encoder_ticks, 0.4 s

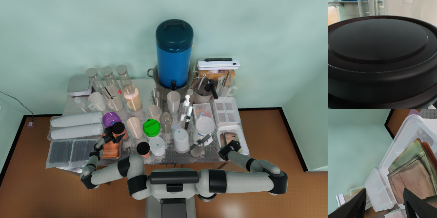R joints -84 88 -117 -126 -121 -47 -55, 254 -428 209, 51 -66 -56, -37 41 -83, 47. L joints 2 73 -26 -79 68 -45 -64, 410 348 144, 58 -81 -11, -81 -58 -1, 77. Camera -102 27 1353, 49 0 -87, -3 -100 -2
1088,3045,712,617,668,1509,1419,47,2074,2881,1749,1145,2824,1540,1322,77

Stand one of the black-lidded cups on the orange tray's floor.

1088,3045,712,617,668,1509,1419,48,2104,2968,1729,1129,2893,1518,1399,66
